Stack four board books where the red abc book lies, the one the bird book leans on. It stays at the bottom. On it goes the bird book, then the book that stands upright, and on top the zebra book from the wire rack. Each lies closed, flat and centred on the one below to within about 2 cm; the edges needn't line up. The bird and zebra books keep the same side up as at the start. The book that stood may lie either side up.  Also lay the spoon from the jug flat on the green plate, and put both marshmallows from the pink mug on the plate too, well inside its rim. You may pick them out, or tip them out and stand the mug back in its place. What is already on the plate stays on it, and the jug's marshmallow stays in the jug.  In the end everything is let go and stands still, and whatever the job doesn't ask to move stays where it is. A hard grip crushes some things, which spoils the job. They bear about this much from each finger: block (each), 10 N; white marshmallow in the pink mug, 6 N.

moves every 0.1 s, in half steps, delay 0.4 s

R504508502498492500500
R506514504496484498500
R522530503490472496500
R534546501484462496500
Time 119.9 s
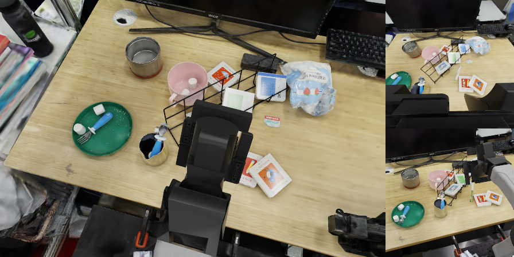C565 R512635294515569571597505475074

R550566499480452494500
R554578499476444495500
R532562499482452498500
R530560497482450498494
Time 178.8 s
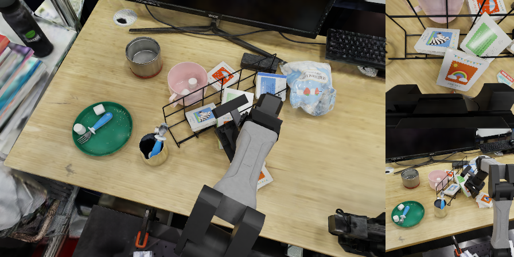C565 R536682310479593529587505549053

hold
hold
hold
hold
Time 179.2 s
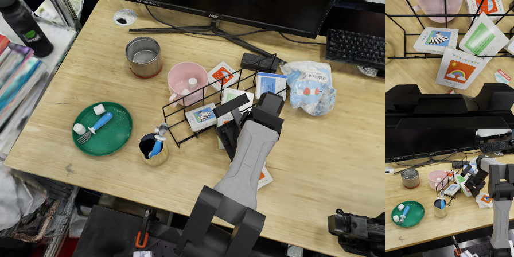C565 R537682310480594528587504549053

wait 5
R498502502
R498506502500500502500
R498510500498500502500
R498516500496500504500
R496522498496500504500
R496518498
R496516496
R496516496496500504500
R496518496
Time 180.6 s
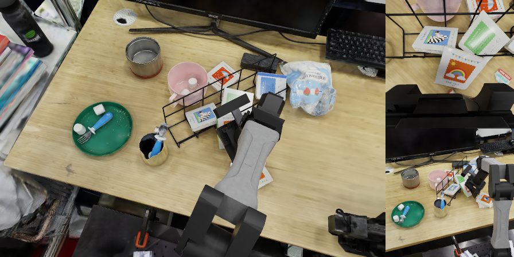C565 R538682310479594528587505549053

R496518496
R496512498
R496508498
R496506498
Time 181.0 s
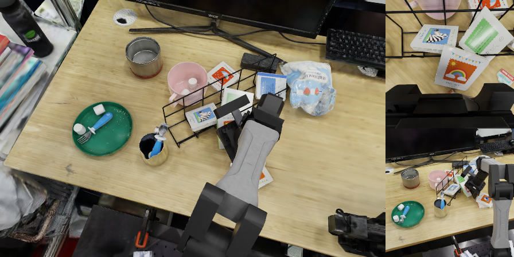C565 R537684309479594527587506549053

R496506498
R496506498
R496506498
R496506498
R498506498
R498504498
hold
R498500502
R498498506504500500500
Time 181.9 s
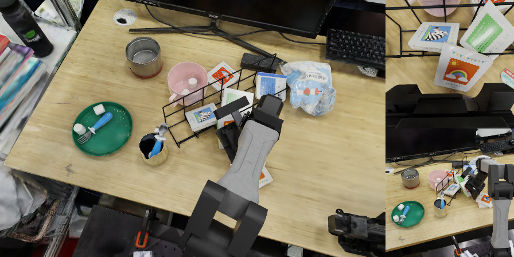C565 R537685309478594526587507549053

R498498510506500500500
R496498514508500500500
R494498518510502498500
R493498522512502498500
R491496524514500498500
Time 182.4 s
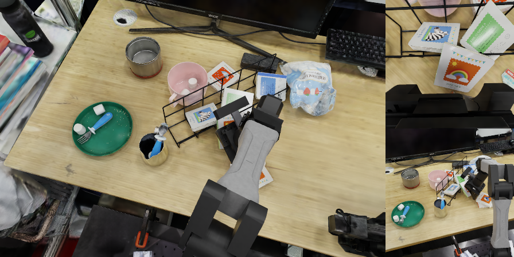C565 R537685309477594526587508549053

R489490530516500498500
R487490534520500501500
R485490538524500503500
R483488542526500507500
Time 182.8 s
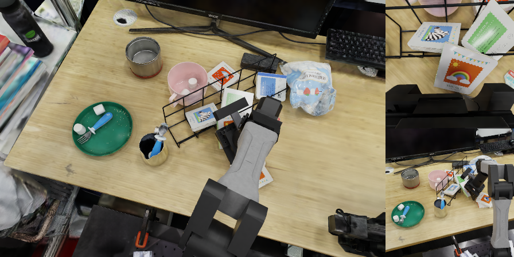C565 R536687309477593527587508549053

R481488548528500509500
R477488551530498511500
R475490555532496511500
R473490557532494511500
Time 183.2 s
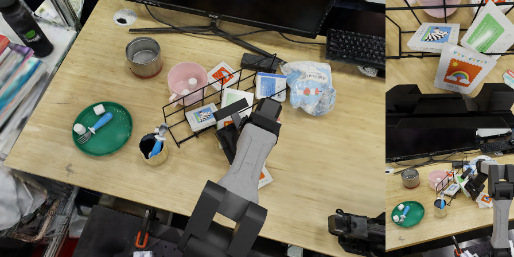C565 R536687310477593529587506548053

R471490559532494511500
R473494555530492509500
R473496549526492507500
R475496547524492505500
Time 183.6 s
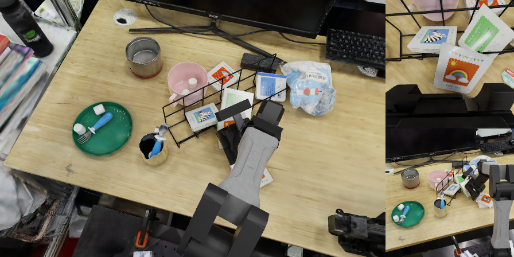C565 R536687310476591533589507546053

R475496547522492505500
R475496547522490505500
R475496547522490505500
R475496547520490505500
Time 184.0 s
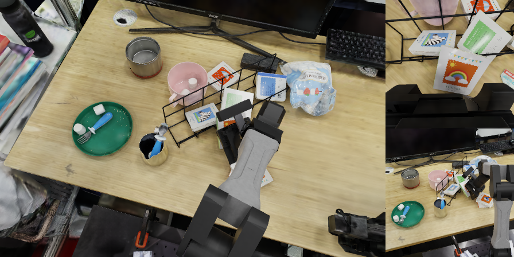C565 R535687311474590536589507545053

R479496533514492502500
R485498522508494500500
R494500508
hold
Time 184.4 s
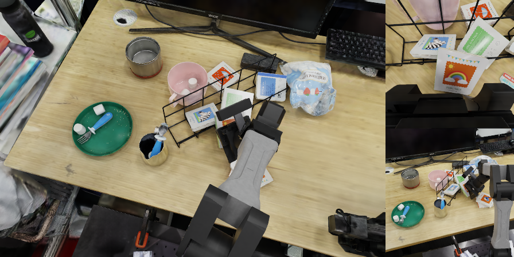C565 R535687314473587541588506547053

R504500496
R504500494
R504500496
R504500496
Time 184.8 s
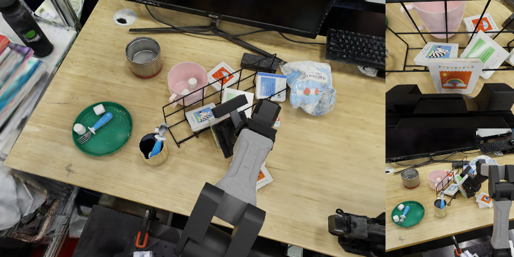C565 R532687318470584544587505550053

R504500496
R504500496
R504500496
R504500496
R504500496
R502498498
R502498502500502500500
R500498504502502502500
R500498508
R498498512506502504500
R496498516508502504500
R494498520510502506500
R491498524512502506500
R489496526512502508500
R487496526514502510500
R487496528514500510500
R485496528514500510500
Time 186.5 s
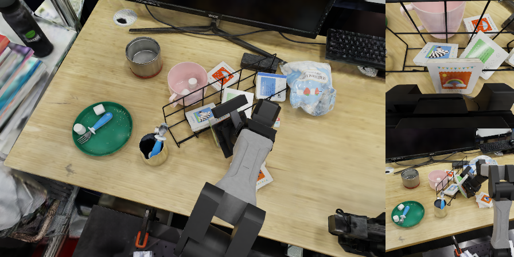C565 R532687319470584545586504550053

R487494526514500510500
R487494524512500510500
R488496520510500508500
R490496518508500508500
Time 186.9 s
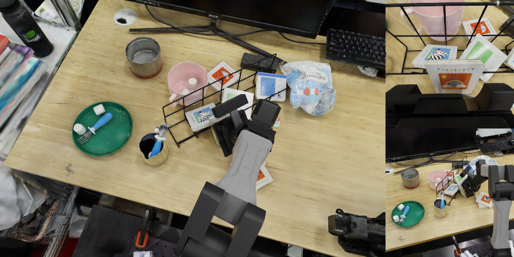C565 R532688320469582548587503550053

R490496514508502508500
R490496514506502508500
R490496514506502506500
R490496512506500506500
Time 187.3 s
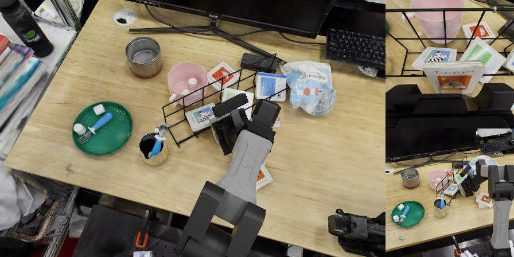C565 R531688322468581550586503550053

R492496512506500506500
R492498508
R494500504
hold
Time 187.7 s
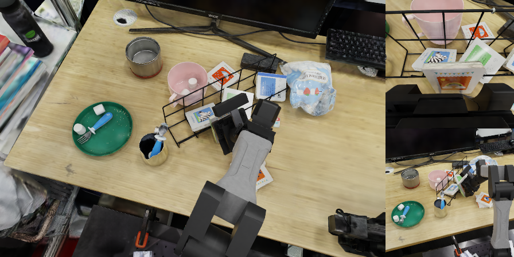C565 R531688323468580551587503550053

hold
hold
hold
R500496496
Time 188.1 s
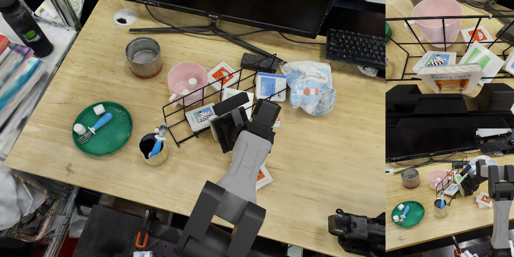C565 R530687324466578553587504550053

R500490492
R500480486
R503470480498498500500
R507448472
R511428464
R517400460498500498500
R527372461502504494500
R535360475506514490500
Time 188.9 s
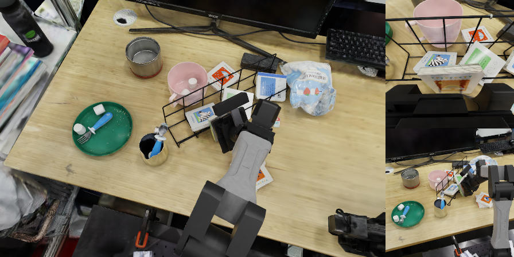C565 R529687324465578552587505550053

R534364481510524486500
R520388489506536486500
R514410488502548484500
R508430492500558484500
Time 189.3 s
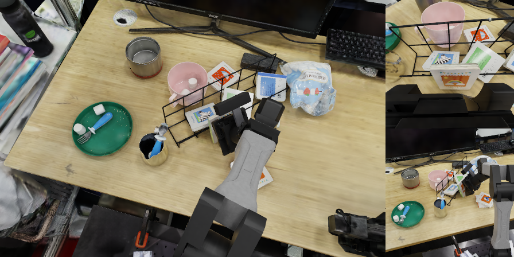C565 R529681320463578550586508550053

R500444498500562482500
R498448502500566482495
R504448504503568480495
R510448500503570480500
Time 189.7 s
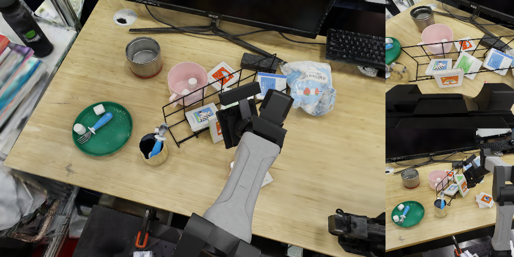C565 R530667320474577558593504537053

R512450496503572480500
R512454494503572480500
R510456494503572478500
R510454496505570478500
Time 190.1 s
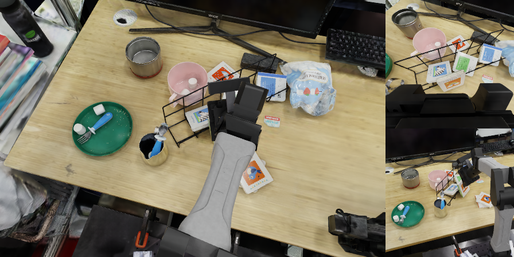C565 R524665322491580560599500514046

R512450498505570476500
R514452498505570476495
R512462496503572478495
R510484488497570478500
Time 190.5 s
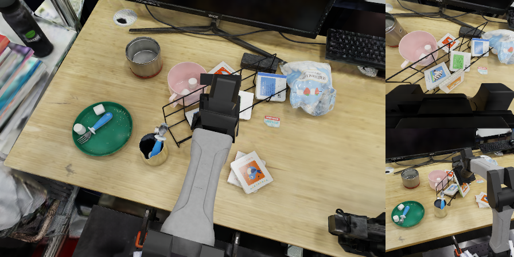C565 R519664323512582557599494487048

R509496478491570480500
R509498474489570480500
R507492474491568478500
R507486474493566476495
